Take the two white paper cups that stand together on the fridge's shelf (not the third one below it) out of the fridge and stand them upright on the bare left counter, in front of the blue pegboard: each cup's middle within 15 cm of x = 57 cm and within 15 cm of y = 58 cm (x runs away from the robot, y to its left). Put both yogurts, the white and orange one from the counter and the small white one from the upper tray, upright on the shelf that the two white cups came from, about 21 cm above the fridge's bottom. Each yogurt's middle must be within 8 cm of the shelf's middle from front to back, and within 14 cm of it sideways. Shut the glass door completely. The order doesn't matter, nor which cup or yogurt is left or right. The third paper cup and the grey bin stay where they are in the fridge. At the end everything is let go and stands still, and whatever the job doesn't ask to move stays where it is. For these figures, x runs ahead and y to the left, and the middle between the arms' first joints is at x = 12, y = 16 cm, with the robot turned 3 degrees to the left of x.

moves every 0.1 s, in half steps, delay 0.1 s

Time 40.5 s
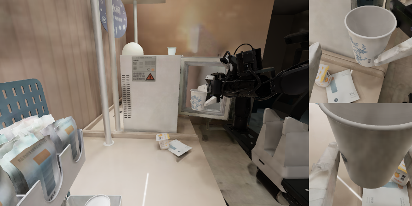C516 R547546407425517436435500576061 L553525390473521594596501528098

L498504504
L498504504
L498504502
hold
hold
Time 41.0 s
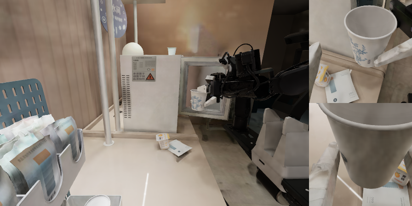C516 R547546406426517435434500576061 L553526390473521594596500528098

hold
L496510516496500500500
L495522530492500498500
L489544556484500494500
L486556574478500495500
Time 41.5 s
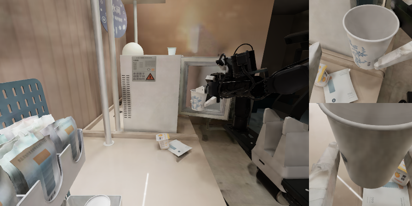C516 R547546406426517435434500576061 L552528394473525593596500528098

L486552580478502495495
L486540574480504495495
L487522554486502496494
L489514538490502500500
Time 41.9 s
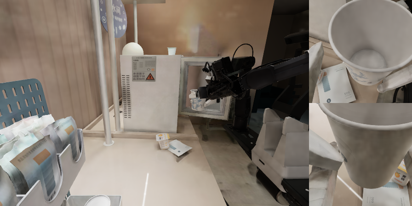C516 R547546406426517435434500576061 L548538408475540588596499528093

L494506518496502502486
L498500506500500502486
L500498500500500500486
L500498500500500500486
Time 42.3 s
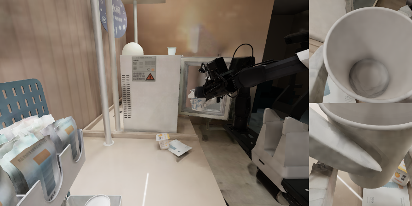C516 R547546406426517435434500576061 L548539412475542587596500527077

L498498498500500502486
L498500500500500502486
L498498500500500500493
L498498500500500500493
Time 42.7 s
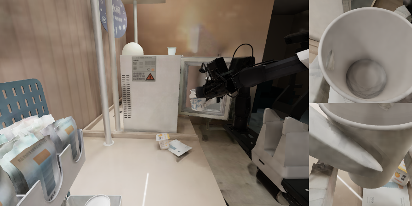C516 R547546406426517435434500576061 L548539412476542587596499527071

L500500500500500500493
hold
hold
hold
R500500500500500500523
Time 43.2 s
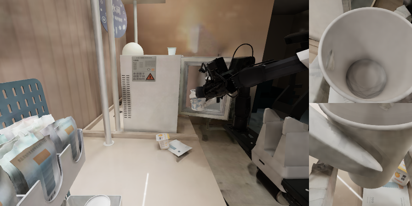C516 R547546406426517435435500576061 L548539412476542587596499527071

R500500500500500500523
R500500500500500500515
hold
hold
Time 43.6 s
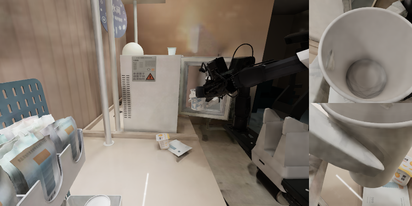C516 R547546406426517435434500575082 L548539412476542587596500527071

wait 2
R504516504502502498500 L500484492
R508530510504504496500 L500466486
R512554514506508494500 L495460454500492502490
R512570516506512492500 L496456424502484504490
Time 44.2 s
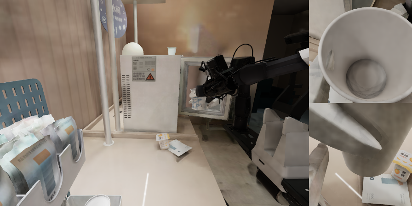C516 R548549407425519437436500577082 L548537410475543587596499528071

R486582510506522490500 L493478388502472502490
R458584507504534490500 L489502370500466502490
R430584498502542492506 L479534364498464498490
R414582492502548496506 L471548371500464498490
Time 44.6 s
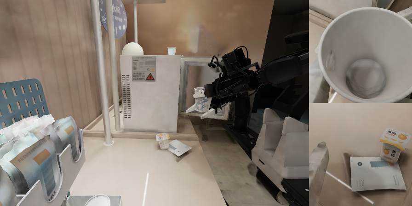C516 R543563410415525454453500588083 L546534389459542581589501545071

R408576490502550498506 L461560377500464498490
R408574488500548498500 L457570381500464498490
R420562488500542498500 L455570383500464500490
R432556490500534498500 L457570383500464498490
